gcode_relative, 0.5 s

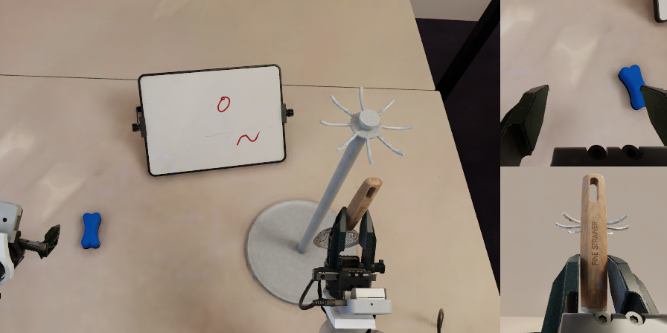R 284 -178 349, 74 0 67, -1 -100 1, 23. L 379 288 93, 81 -19 -55, -22 -98 2, 81. Camera 10 22 917, 51 -11 -85, -3 -99 11

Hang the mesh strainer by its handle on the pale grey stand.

T1 G91 G1 X20.0 Y-5.6 Z-1.0 A0.5 B1.3 C-0.5 S0.0
T2 G91 G1 X0.0 Y0.0 Z0.0 A0.0 B0.0 C0.0 S81.8
